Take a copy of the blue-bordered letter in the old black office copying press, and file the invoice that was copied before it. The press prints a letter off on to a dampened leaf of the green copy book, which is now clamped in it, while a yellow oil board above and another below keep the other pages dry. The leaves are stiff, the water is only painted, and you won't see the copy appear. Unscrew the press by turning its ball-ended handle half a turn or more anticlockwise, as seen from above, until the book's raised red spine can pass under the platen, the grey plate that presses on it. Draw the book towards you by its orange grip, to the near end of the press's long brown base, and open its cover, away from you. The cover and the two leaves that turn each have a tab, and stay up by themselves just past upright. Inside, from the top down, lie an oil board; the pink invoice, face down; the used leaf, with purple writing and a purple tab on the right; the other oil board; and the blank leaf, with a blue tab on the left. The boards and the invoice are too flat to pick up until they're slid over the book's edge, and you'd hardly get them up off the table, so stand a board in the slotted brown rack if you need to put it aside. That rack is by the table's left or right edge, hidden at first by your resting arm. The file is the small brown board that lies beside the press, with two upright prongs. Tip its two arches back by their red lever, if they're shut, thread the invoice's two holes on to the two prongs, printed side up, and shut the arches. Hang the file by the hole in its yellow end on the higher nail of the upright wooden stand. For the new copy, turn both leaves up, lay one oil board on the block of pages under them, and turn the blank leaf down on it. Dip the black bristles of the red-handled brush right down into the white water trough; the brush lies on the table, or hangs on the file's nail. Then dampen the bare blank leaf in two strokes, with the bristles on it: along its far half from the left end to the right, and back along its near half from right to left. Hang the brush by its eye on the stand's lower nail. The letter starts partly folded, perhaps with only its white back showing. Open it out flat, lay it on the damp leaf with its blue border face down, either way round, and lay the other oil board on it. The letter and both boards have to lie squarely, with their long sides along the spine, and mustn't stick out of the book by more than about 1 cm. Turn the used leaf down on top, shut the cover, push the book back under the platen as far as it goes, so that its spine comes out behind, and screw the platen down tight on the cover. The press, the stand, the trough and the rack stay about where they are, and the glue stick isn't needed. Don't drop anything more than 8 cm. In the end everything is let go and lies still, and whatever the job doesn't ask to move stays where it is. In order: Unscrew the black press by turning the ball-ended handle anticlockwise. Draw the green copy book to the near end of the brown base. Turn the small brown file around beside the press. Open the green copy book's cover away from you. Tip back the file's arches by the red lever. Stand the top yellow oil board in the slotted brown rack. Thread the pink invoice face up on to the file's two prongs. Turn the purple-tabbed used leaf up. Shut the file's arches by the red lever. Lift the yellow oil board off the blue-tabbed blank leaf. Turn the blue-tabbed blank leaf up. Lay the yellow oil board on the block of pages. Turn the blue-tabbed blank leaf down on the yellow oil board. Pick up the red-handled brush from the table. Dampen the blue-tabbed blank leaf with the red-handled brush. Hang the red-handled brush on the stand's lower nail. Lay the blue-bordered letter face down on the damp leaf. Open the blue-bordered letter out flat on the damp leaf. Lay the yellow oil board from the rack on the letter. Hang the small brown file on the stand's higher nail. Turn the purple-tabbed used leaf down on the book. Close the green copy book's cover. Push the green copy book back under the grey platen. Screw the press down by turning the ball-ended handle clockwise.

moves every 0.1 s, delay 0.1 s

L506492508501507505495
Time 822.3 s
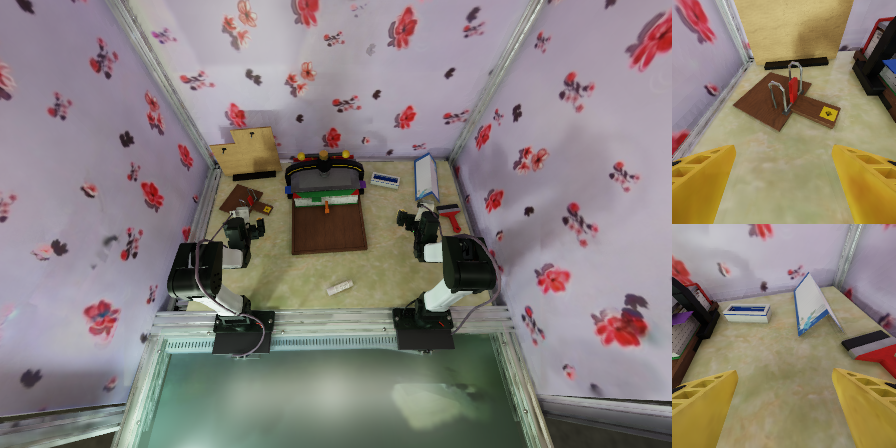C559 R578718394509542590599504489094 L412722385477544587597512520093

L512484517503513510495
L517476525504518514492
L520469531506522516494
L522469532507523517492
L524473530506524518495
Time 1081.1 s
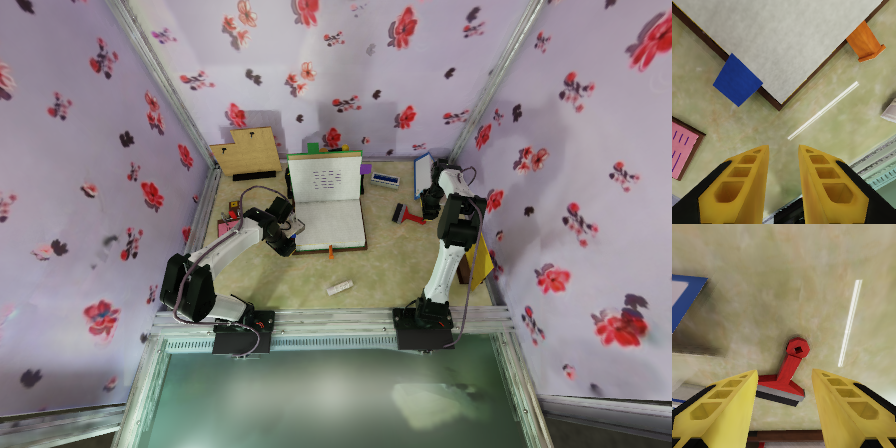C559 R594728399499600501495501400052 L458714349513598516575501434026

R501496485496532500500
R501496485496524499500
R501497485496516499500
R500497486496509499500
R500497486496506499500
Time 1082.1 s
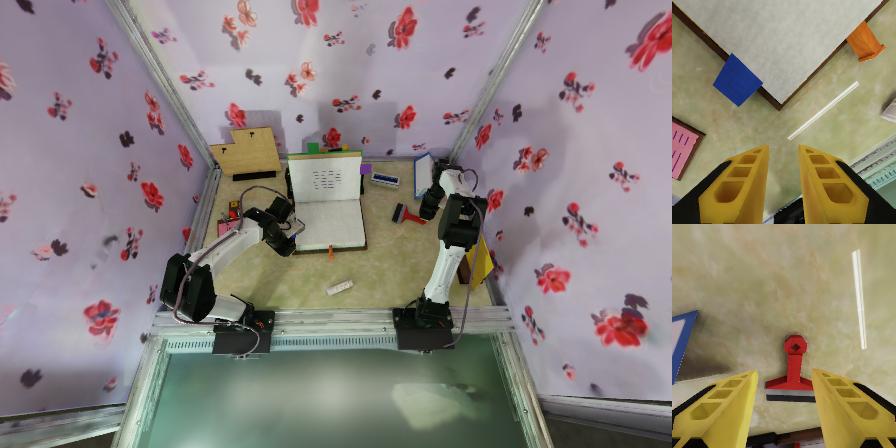C559 R595727398499600501467501406052 L458714349513598516575501434026

R500497486496503499500
R500497486496503499500
R500497486496503499500
R501497488496502499500
R501498491496501499500
R500500493497501499500
R501500494
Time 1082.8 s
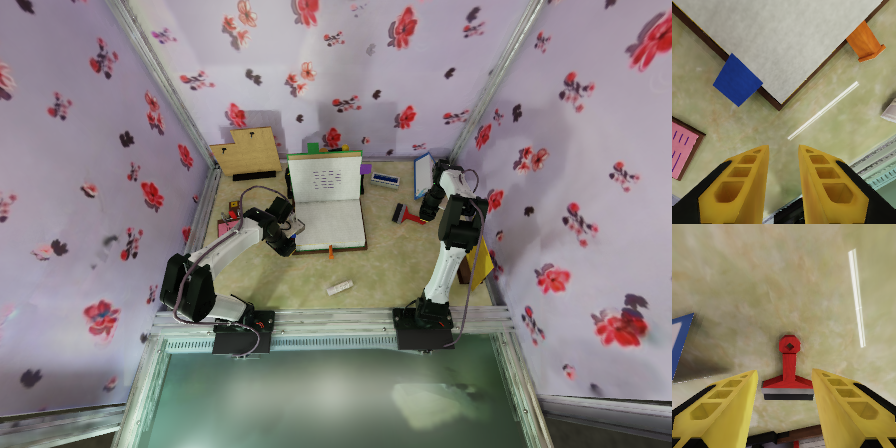C559 R594726396499600500465499406052 L458714349513598516575501434026

R501500495
R501500495
R501500495
R501500496
R501500496
R501501497
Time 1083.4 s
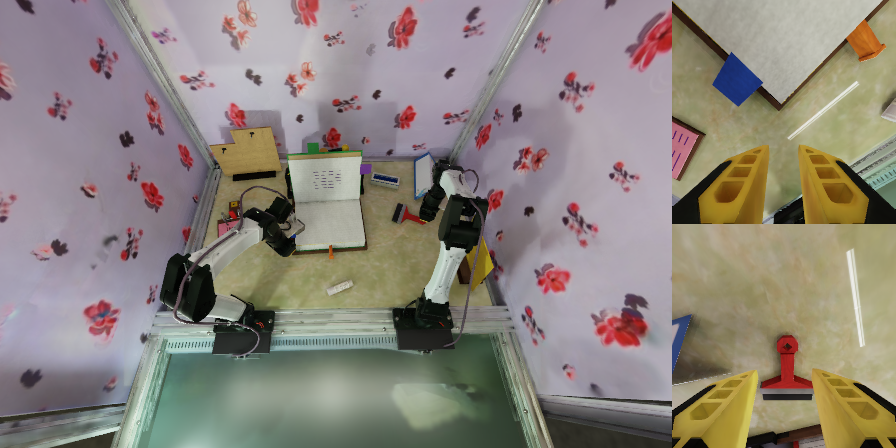C559 R594726396498600499464499407052 L458714349513598516575501434026

R501501498
R501501498
R501500498
R501500498
R502515502
R503527505
R503528506501500499500
R504532508
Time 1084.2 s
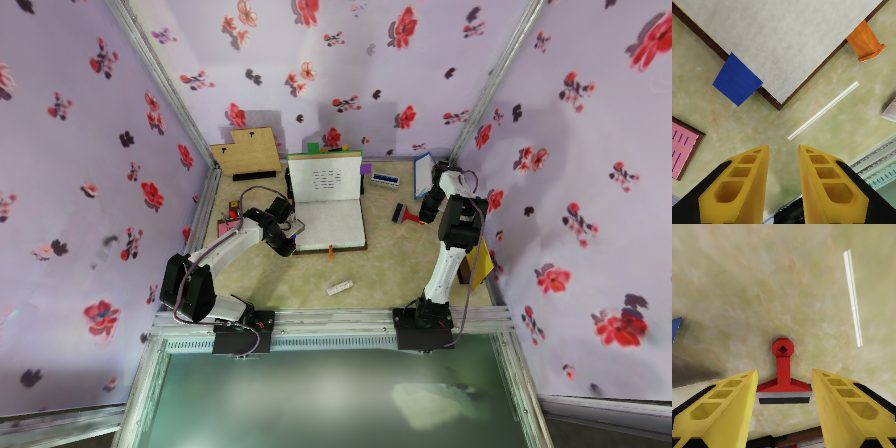C559 R594728394498600498464497407052 L458714349513598516575501434026

R504536508
R504531509
R504531509
R504532508500501499500
R503534506
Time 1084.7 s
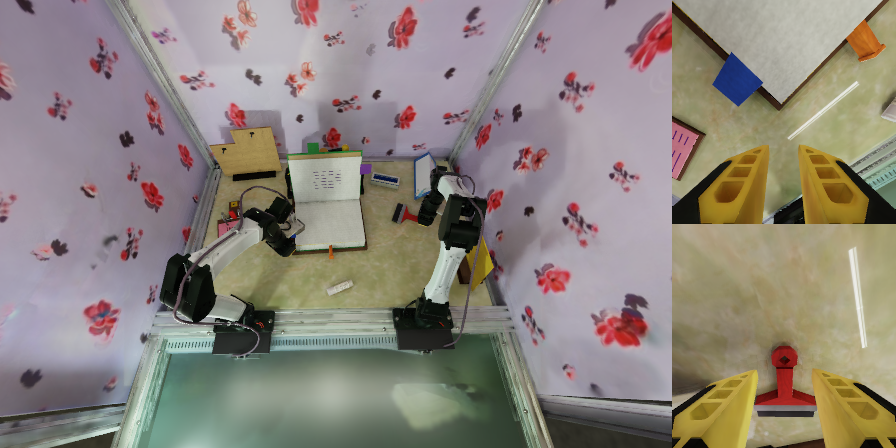C559 R594733395499600500464499407052 L458714349513598516575501434026

R503533505
R503527505
R503523505
R503520505499500499460
R503520504499500499460
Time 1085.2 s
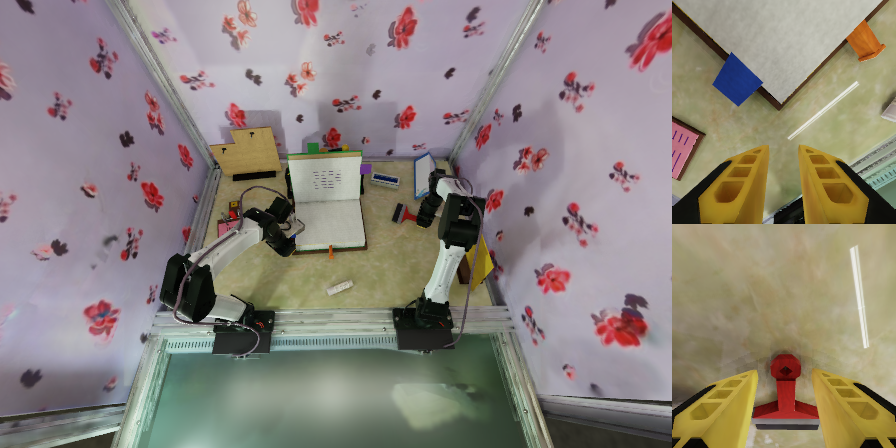C559 R594737395499600500463499407043 L458714349513598516575501434026

R503520503499500499467
R503520504499500499487
R503520505
R503520505
R503520505
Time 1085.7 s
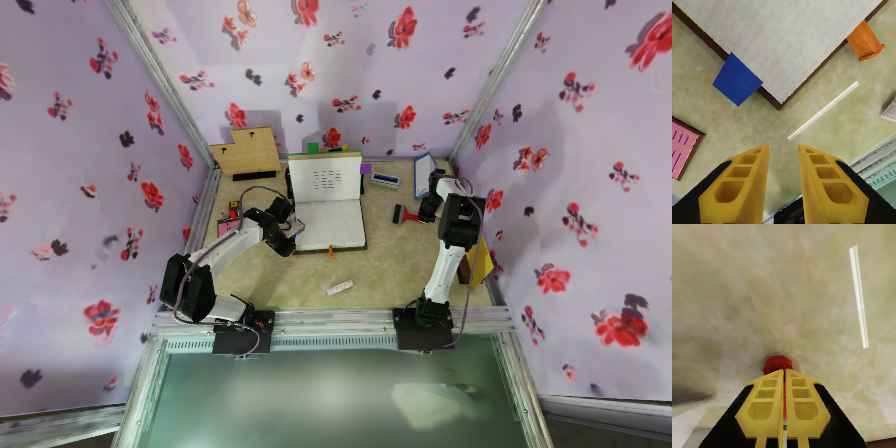C559 R594737395499600500463499407000 L458714349513598516575501434026

R503520505
R503520505
R503520505
R502513500
R501508497497500500500
R501508497
R502508499
R502508499
R502508499
R502508499
R502508499
R502508499
R502508499
R503498505500500499519
R504489511503500499519
R504495510501499499531
R504502507498498499518
R503505504497498500527
R502505502496497500518
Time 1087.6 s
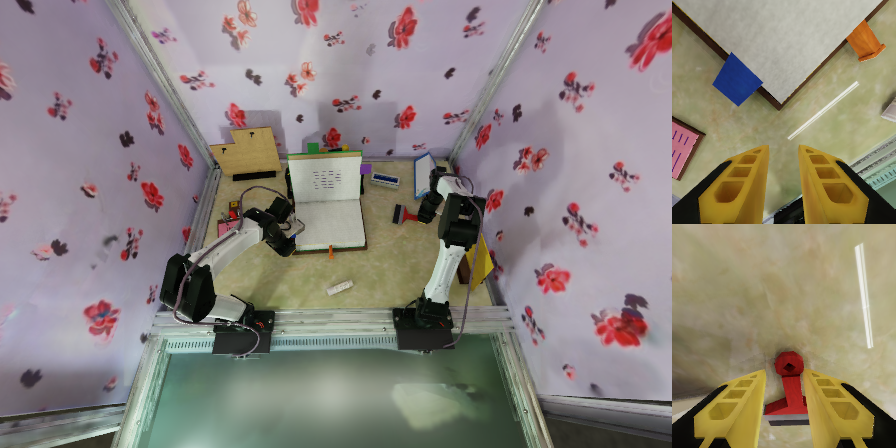C559 R595736398499600502463501407040 L458714349513598516575501434026

R502501501497498500509
R502497501498498499500
R501504498498498499500
R501510497498498499500
R501513497498498499500
R501515497498498499500
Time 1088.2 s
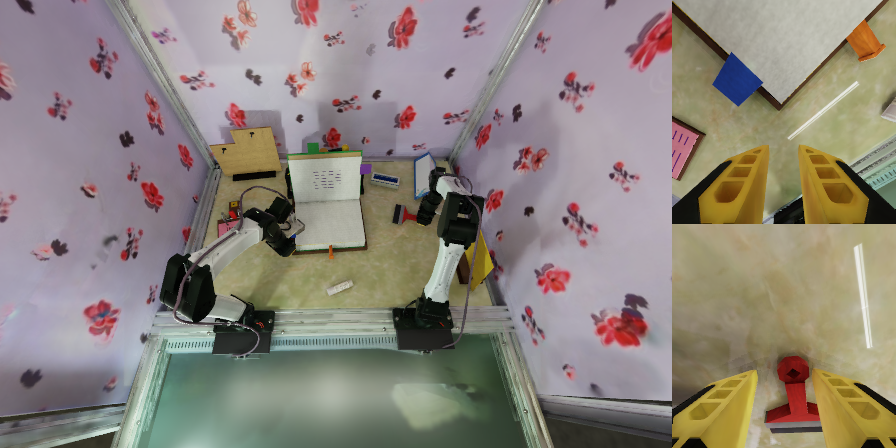C559 R595738398499600501463500407053 L458714349513598516575501434026

R501516498
R502512499
R502511499
R501505495498499499500
R500499492497500500500
R500499492
R500500492
R500500492
R500500492
R500500492
R500500492
R500500492
R500500492
R500500492
R500500492
R500500492
R500500492
R500500492
R500498495498500499483
R501496497499500499483
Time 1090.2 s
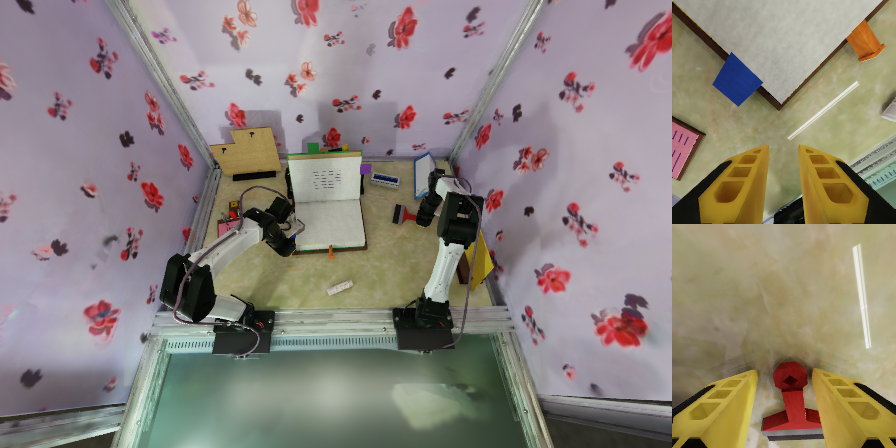C559 R595740397498600500463499407050 L458714349513598516575501434026

R502495501501500499472
R502493502501500499481
R502493503501500499470
R502492504502500499470
R502492504502500499470
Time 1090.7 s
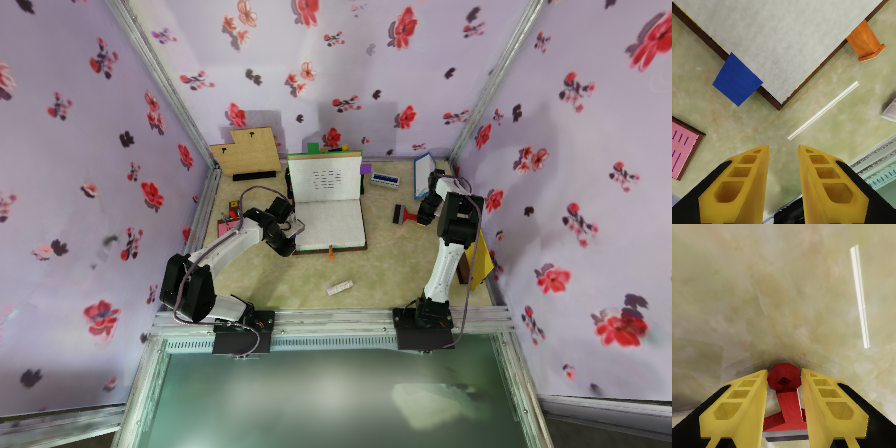C559 R595740397498600499463499407031 L458714349513598516575501434026

R502492504
R502492504
R502492504
R501484500500500499490
R500476495499500499490
R500466496
R500456499
R500454508506495495490
R499457511510489490490
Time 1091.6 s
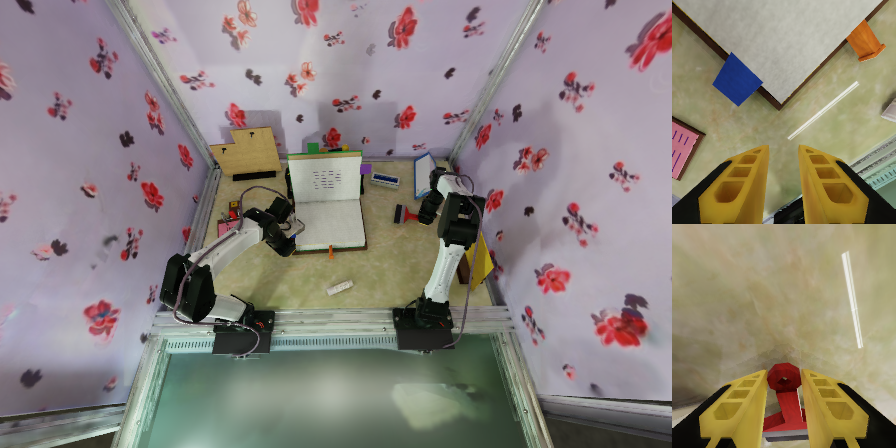C559 R596734395500600496463496407031 L458714349513598516575501434026

R497464513511485487490
R495470516512482485490
R493477520512480483490
R495480526514480482490
R496479532516480481490
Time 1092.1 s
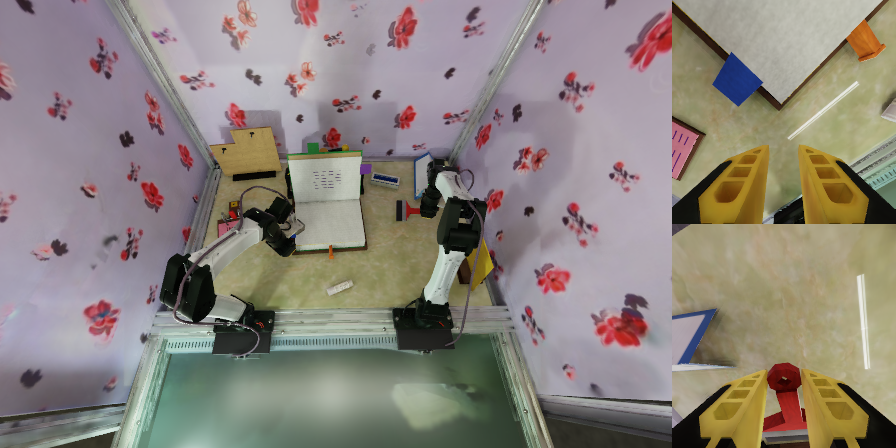C559 R595723397514599506478509403031 L458714349513598516575501434026

R497477536517480481490
R496475540518480481490
R494474542519480481490
R493473543519480480490
R491471544520480480490
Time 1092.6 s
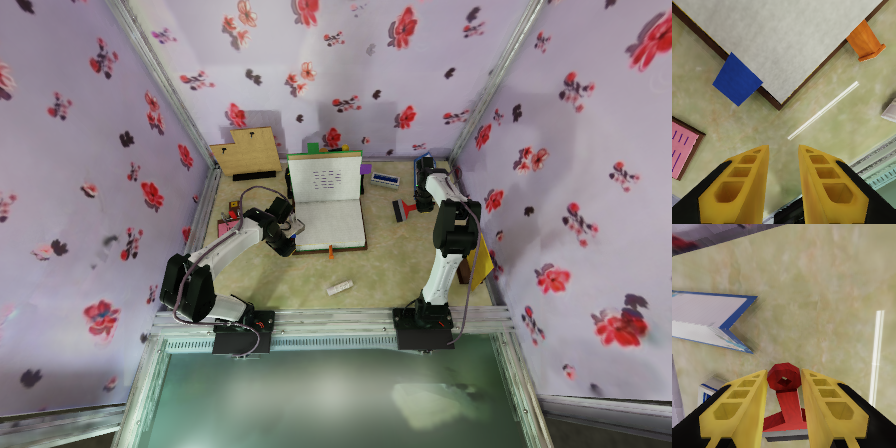C559 R592720405530593521504520402031 L458714349513598516575501434026

R489468546520480480490
R488465547521480480490
R486462547522481480490
R485460546522481480490
R483457545522482480490
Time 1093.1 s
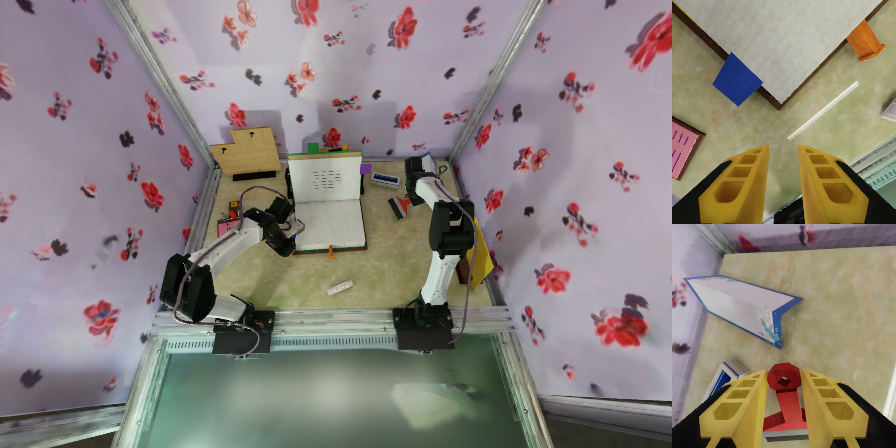C559 R587717415541582540533528410031 L458714349513598516575501434026

R482454545523482480490
R480451544523482479490
R479450543524482479490
R478447542524482479490
R477445540524483480490
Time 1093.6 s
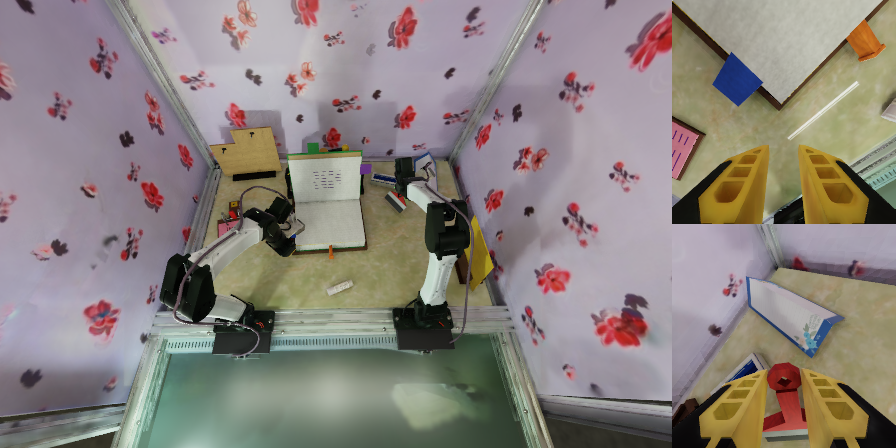C559 R580711425545567560559528424031 L458714349513598516575501434026

R476444539525484480490
R475444537525484480490
R474446535525484479490
R473449533524484479490
R479457527521489485490
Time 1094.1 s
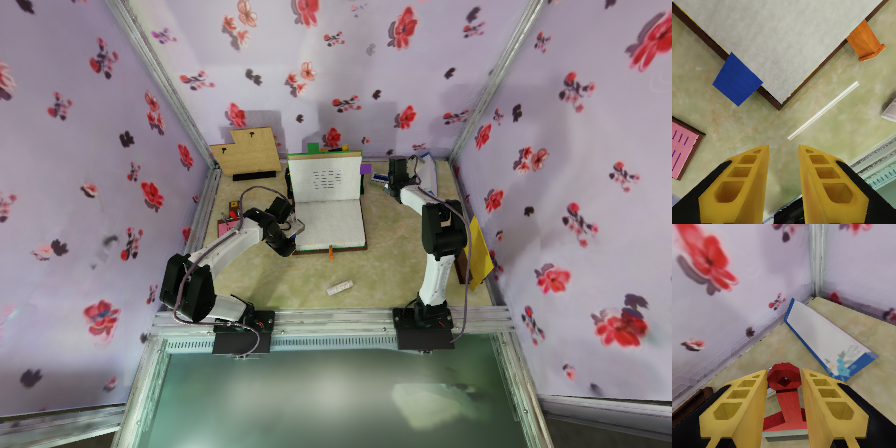C559 R572701434542546578580522444031 L458714349513598516575501434026

R485466520517494491490
R490476514513497495490
R492483511511498497490
R492485511511498499490
R492486510510499500490
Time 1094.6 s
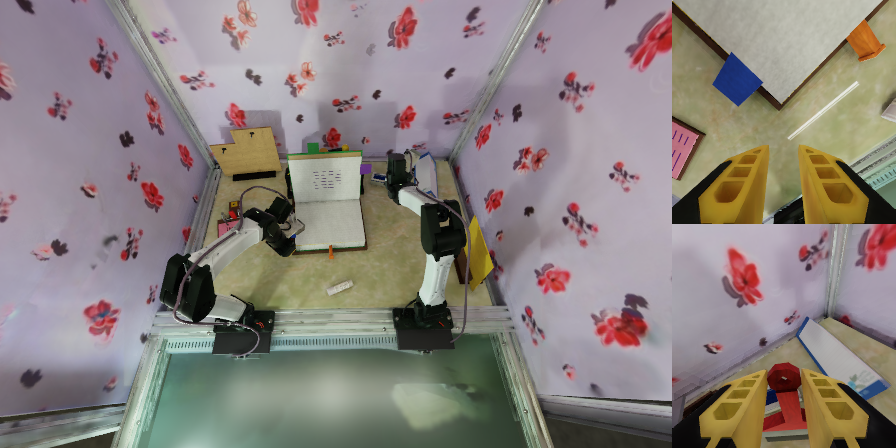C559 R569695438540536584586517451031 L458714349513598516575501434026

R492486510510499500490
R492487510510499500490
R492487510510499500490
R492487510510499500490
R492487510510499500490
R492487510510499500490
R493487509509499501490
R494487508509499501490
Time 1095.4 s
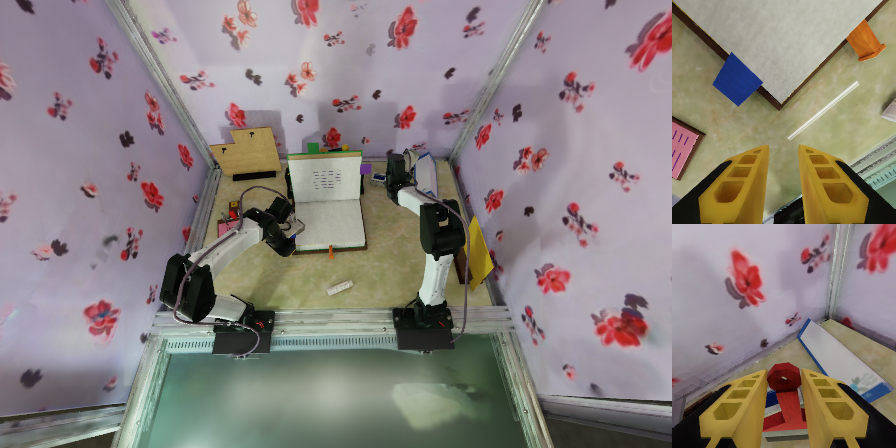C559 R568695438540534585586517452031 L458714349513598516575501434026

R497486506508500501490
R498486506508500501490
R498488505507500502490
R498489505506500502490
R498489505506500502490
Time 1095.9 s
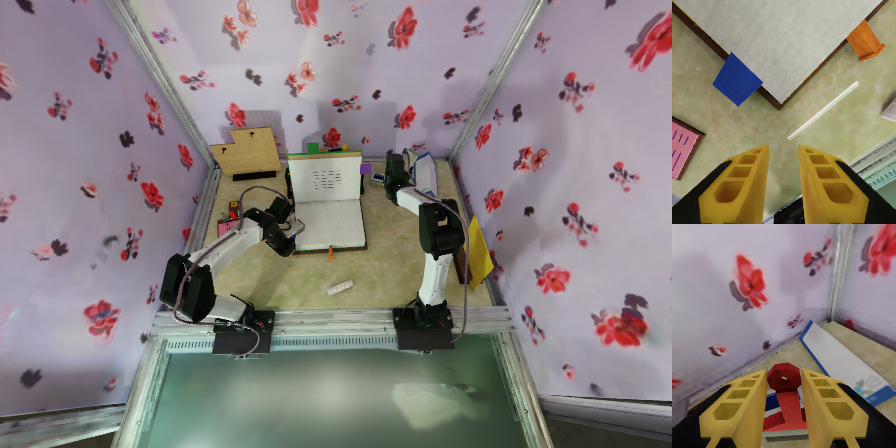C559 R568694439540532586586518453031 L458714349513598516575501434026

R498489505506500502490
R498489505506500502490
R498489505506500502490
R498489505506500502490
R498490504506500502490
R498491503505500501490
R499494502503500501490
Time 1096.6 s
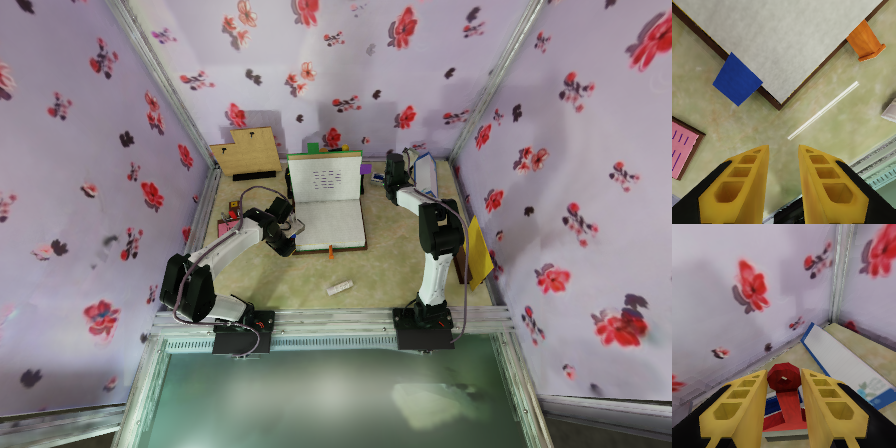C559 R568693440540530587586519453031 L458714349513598516575501434026

R499496502
R500497501
R500497501
R493493507505496495490
R486488512508492489490
R487489511507493489490
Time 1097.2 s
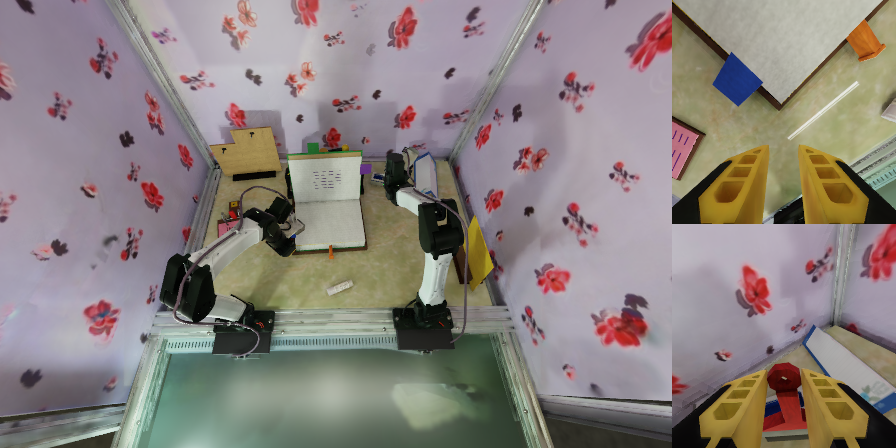C559 R567692441540527588587519455031 L458714349513598516575501434026

R485490512507491487490
R485490512508491487490
R485491513508490487490
R484494512507490488490
R484494510506491490490
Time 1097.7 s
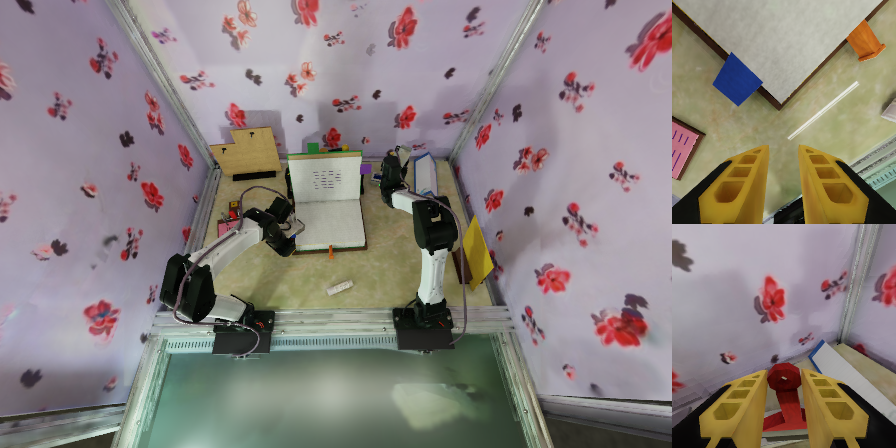C559 R563691445537515592592508461031 L458714349513598516575501434026

R485494510506491491490
R485494510506491492490
R485493510506491492490
R485492510506490493490
R486489508506491495490
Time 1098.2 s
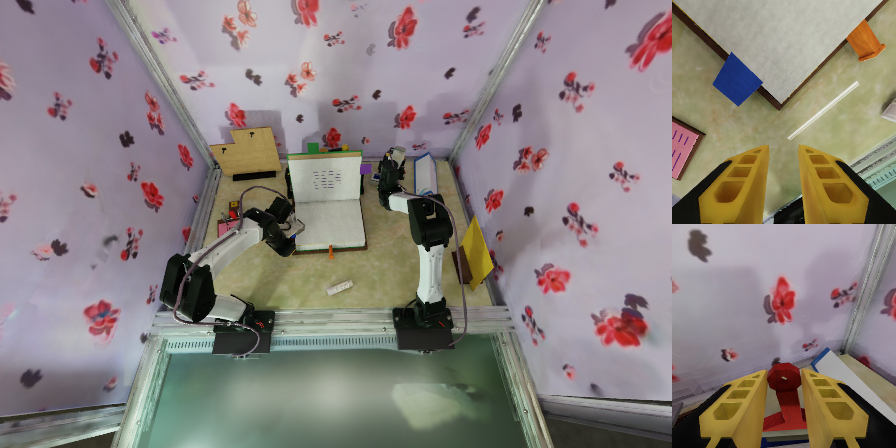C559 R560693447534508594594499466031 L458714349513598516575501434026

R488487507506492497490
R489487505505494498490
R490488505504494499490
R491490505503494500490
R491491505503494500490
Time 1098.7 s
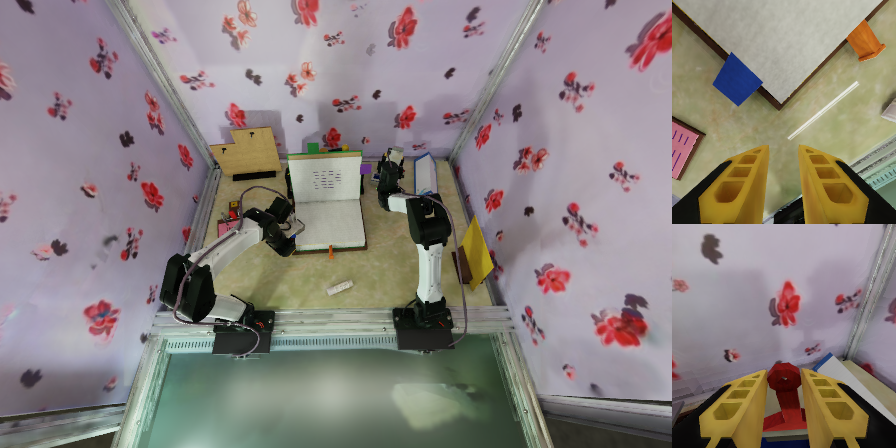C559 R559692448532504595595497468031 L458714349513598516575501434026

R491491505503494500490
R491491505503495500490
R492491505503495500490
R492491505503495500490
R492490504503495500490
R492490504503495500490
R492490504503495500490
R492490504503495500490
R492490505503495500490
R493491504503495500490
R494492504502496500490
R495493503502497500490
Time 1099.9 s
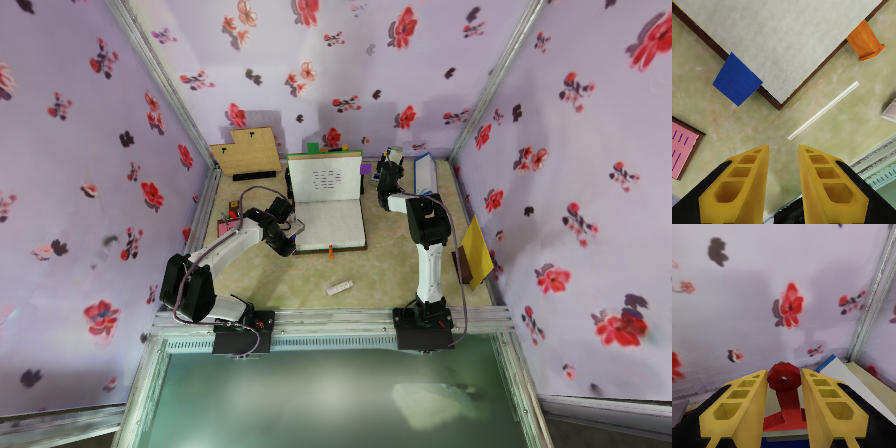C559 R558692448529504596596497471031 L458714349513598516575501434026

R496494503
R497494503
R497494503
R497493503
R497493503
R497494502
R498495502
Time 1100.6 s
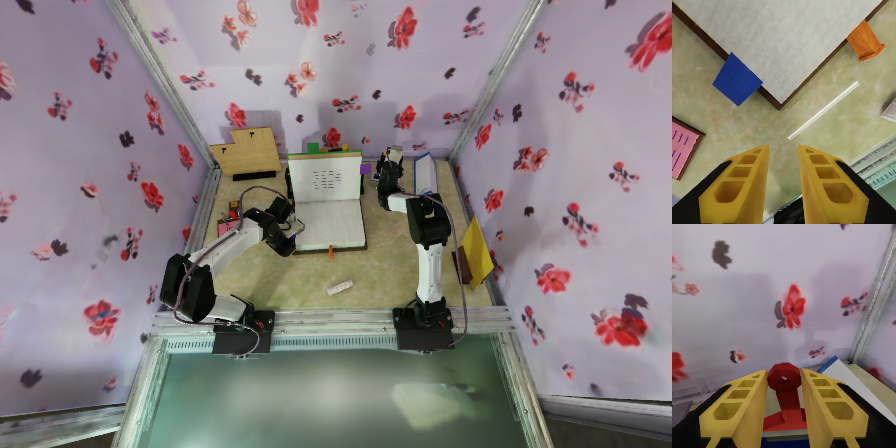C559 R557691448528503596596497472031 L458714349513598516575501434026

R498496502
R498496502
R498496502
R498496502
R498496502
R498496501
R499498501
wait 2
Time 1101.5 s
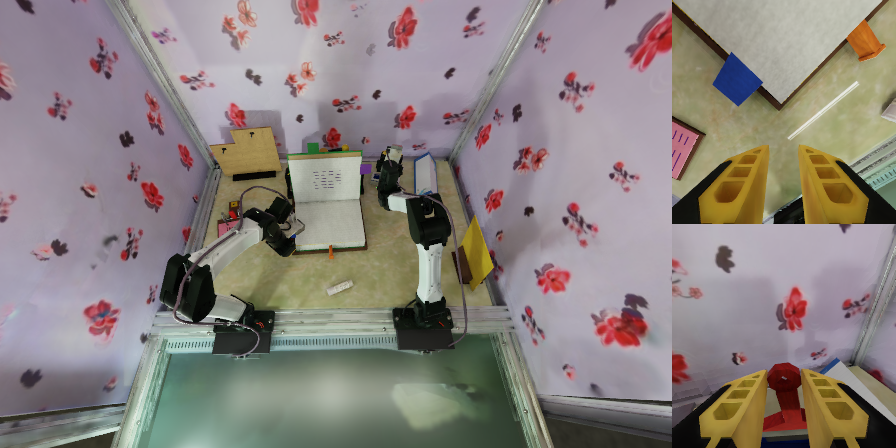C559 R557690449527502596596497473031 L458714349513598516575501434026

L511497508506501495500
L522494515511501489500
L531491521516502485504
L539487527520502481500
L543483530521502478507
L545480532521502476505
L546477532522502475506
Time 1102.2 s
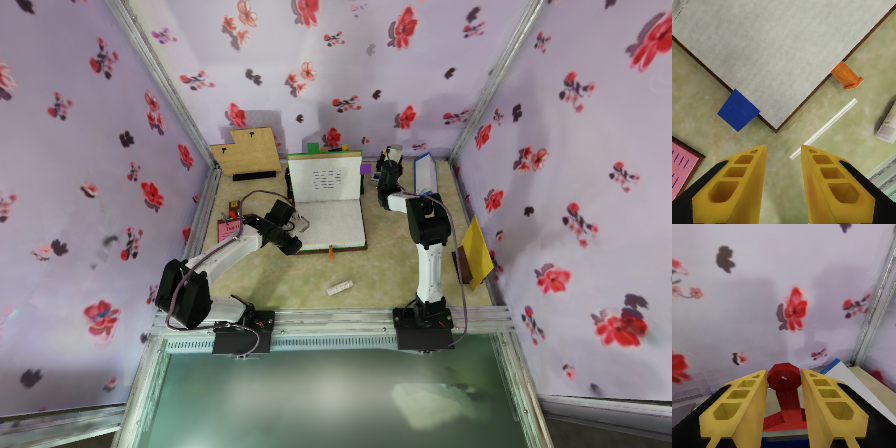C559 R557690449527502596596497473031 L465713354525592531574502433032

L547474532523503475500
L548471531523503474506
L548466532524503474500
L547463531524503473506
L546460530524504473500
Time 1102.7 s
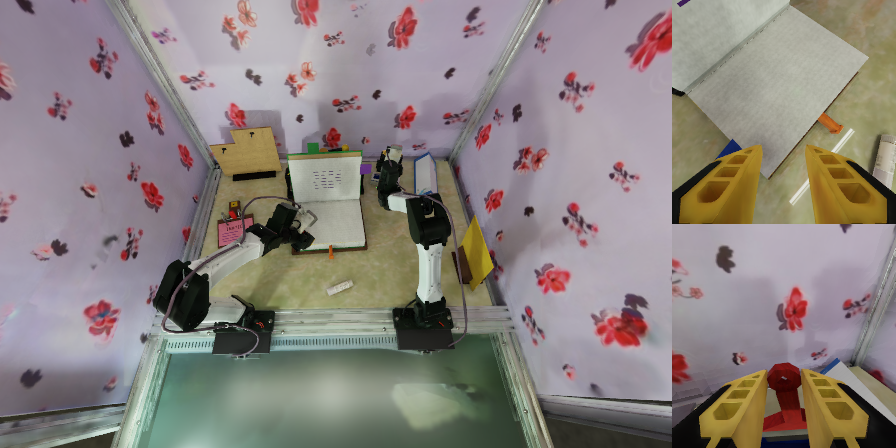C559 R557690449527502596596497473031 L478709363544575548573501432041

L545459528524504473505
L544459527524505473500
L543461524524505473500
L541461522524505474500
L540457519524505473500
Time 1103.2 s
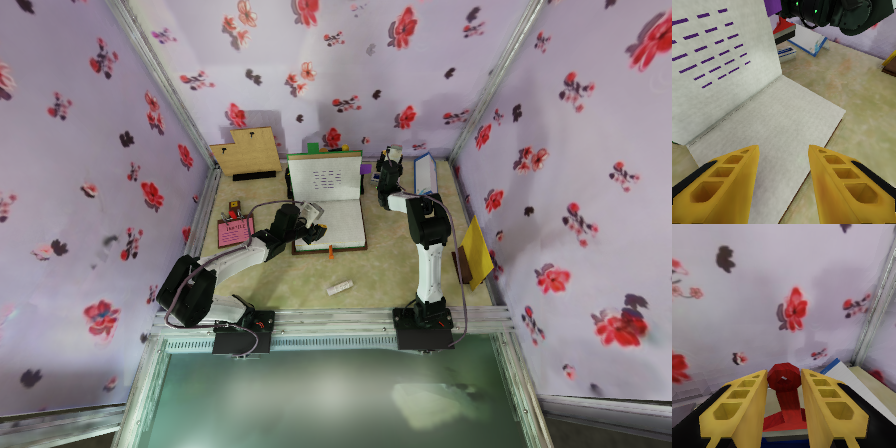C559 R557690449527502596596497473031 L489701371561550562571500430046

L538452518525505473500
L535449515525505472500
L533449512526506472500
L524457507520505478500
L516465502515504484500
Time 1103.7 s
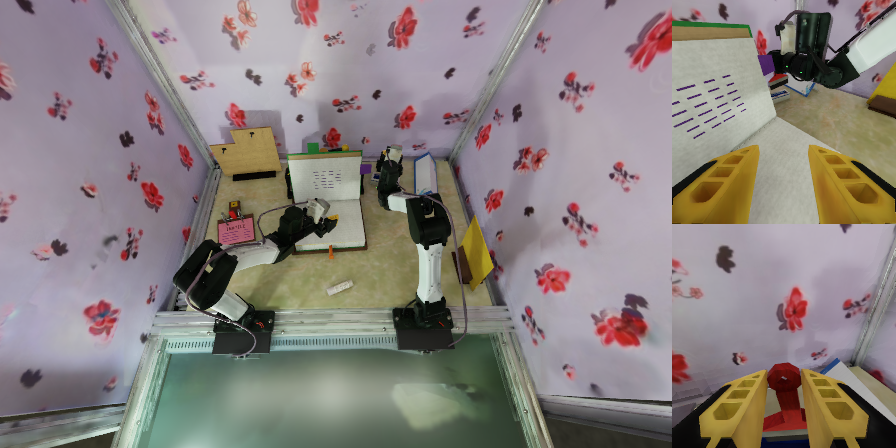C559 R557690449527502596596497473031 L500693377571520568569500428046

L510471498511504488500
L508479497508504491500
L508485497506503493500
L507489497505503494500
L507490497504503495500
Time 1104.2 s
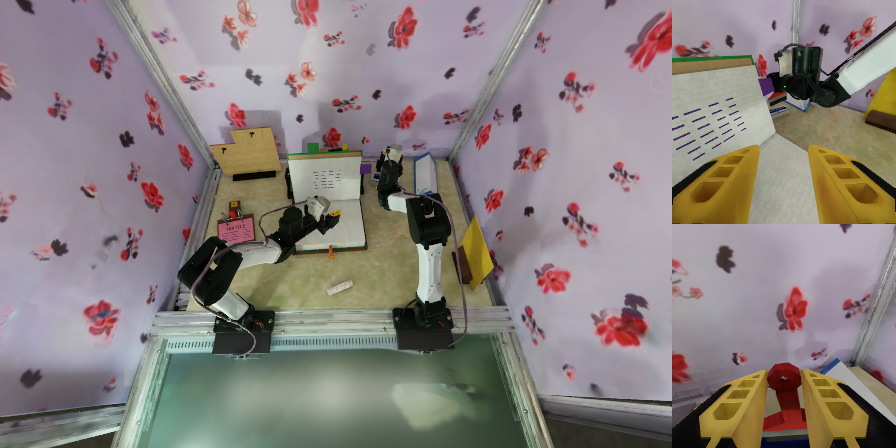C559 R557690449527502596596497473031 L502687378572509568569501427046

L506491497504503495500
L506492497504503495500
L506491497504503495500
L506491497504503495500
L507491498504503495500
L506491498504503495500
L506491498504503495500
L507491498504503495500
L506491498504503495500
L506491498504503495500
L507491498504503495500
L507491498504503495500
L507491498504503495500
L506491498504503495500
L507491498504503495500
L506491498503503495500
L505492498503502496500
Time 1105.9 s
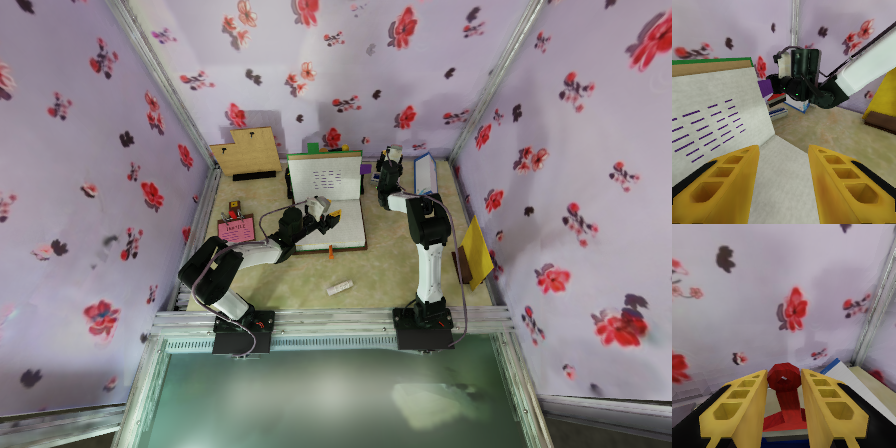C559 R557690449527502596596497473031 L502687378573508568568501427046

L505492498503502496500
L505492498503502496500
L505492498503502496500
R500505500501500506490 L505492498503502496500
R500510501501500513490 L505492498503502496500
R500513501502500516490 L505492499503502496500
R500515501501500517490 L504493499503502497500
R500512501501500514490 L502495499502501498500
